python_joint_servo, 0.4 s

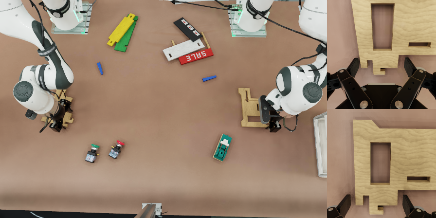R joints 12 33 -4 -117 5 150 107, 584 -442 5, -1 0 -100, -97 23 1, 89. L joints -3 33 5 -119 -6 150 96, 579 540 3, 0 0 -100, -100 3 0, 89. Camera 891 38 1033, -34 -1 -94, -1 100 0
right.servo_j([0.212, 0.569, -0.067, -2.039, 0.093, 2.618, 1.869])
right.gripper.move(0.089)
left.servo_j([-0.044, 0.570, 0.082, -2.072, -0.100, 2.615, 1.681])
left.gripper.move(0.089)

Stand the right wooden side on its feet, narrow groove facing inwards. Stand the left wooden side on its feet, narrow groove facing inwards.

right.servo_j([0.212, 0.566, -0.067, -2.043, 0.093, 2.618, 1.869])
right.gripper.move(0.049)
left.servo_j([-0.044, 0.570, 0.082, -2.072, -0.100, 2.613, 1.681])
left.gripper.move(0.049)
